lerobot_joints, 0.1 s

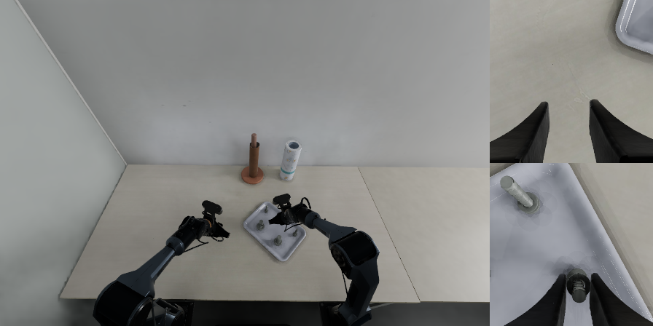R joints 26 109 -62 -2 26 9, 379 -134 50, 36 11 -93, 29 -96 0, 19. L joints -24 82 -48 -1 35 -1, 299 165 135, 41 -18 -89, -40 -92 0, 32. Camera -61 43 952, 66 0 -75, 0 -100 0
{"right_j1.pos": 26.3, "right_j2.pos": 109.3, "right_j3.pos": -62.1, "right_j4.pos": -2.1, "right_j5.pos": 26.3, "right_j6.pos": 9.1, "right_grip.pos": 19, "left_j1.pos": -23.8, "left_j2.pos": 81.7, "left_j3.pos": -47.7, "left_j4.pos": -0.9, "left_j5.pos": 35.0, "left_j6.pos": -0.5, "left_grip.pos": 32}

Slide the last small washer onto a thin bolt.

{"right_j1.pos": 26.4, "right_j2.pos": 109.8, "right_j3.pos": -62.4, "right_j4.pos": -2.3, "right_j5.pos": 26.5, "right_j6.pos": 9.5, "right_grip.pos": 15, "left_j1.pos": -23.8, "left_j2.pos": 81.7, "left_j3.pos": -47.7, "left_j4.pos": -0.9, "left_j5.pos": 35.0, "left_j6.pos": -0.5, "left_grip.pos": 33}
